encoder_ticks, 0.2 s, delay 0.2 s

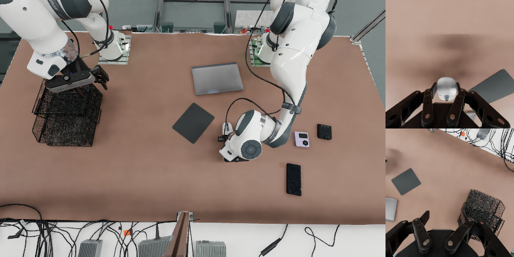R joints 6 -10 14 -119 0 114 -3, 501 -356 357, 8 0 -100, 36 -93 3, 88. L joints -19 55 -8 -66 -4 100 -27, 588 219 55, -39 -2 -92, 4 -100 0, 57. Camera 837 26 931, -32 0 -95, -1 100 0
2111,1933,2209,697,2050,3344,2019,88,1837,2675,1961,1295,2004,3188,1743,57

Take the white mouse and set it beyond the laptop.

2147,1903,2240,633,2080,3419,2021,88,1836,2597,1960,1232,1956,3189,1643,17
